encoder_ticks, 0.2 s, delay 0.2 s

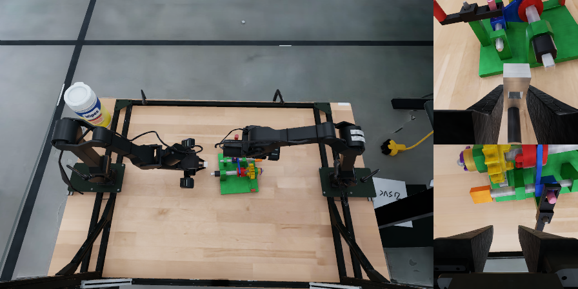R joints -3 111 89 -69 23 92, 86 -108 122, 38 -4 -92, 9 100 -1, 31. L joints 5 92 30 24 -7 14, 46 79 66, 16 -77 -62, -97 0 -24, 20. Camera -290 17 1021, 41 1 -91, 1 -100 0
2019,3308,3055,1263,2313,3095,31,2108,3099,2391,2319,1971,2206,20

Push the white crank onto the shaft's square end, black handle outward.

2019,3308,3055,1263,2313,3095,32,2077,3177,2309,2576,2036,1990,7
